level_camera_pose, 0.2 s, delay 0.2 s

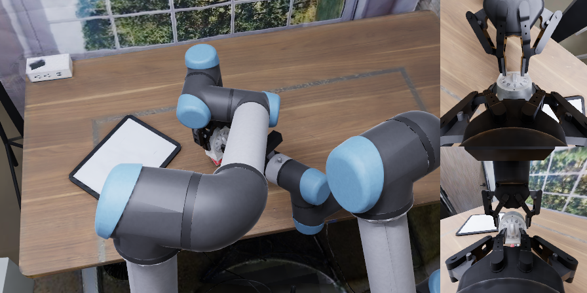R 30 1088 686, -68 36 64, 69 1 73, 30. L -6 1099 718, 13 98 -12, -68 0 -73, 76. Camera 1238, 0 85 53, 100 0 0
R508772422432536564569501573030 L499775430513598488432500427076

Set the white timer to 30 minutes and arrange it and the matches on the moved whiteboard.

R507772422432536564569501573000 L499775430513598488432500427036
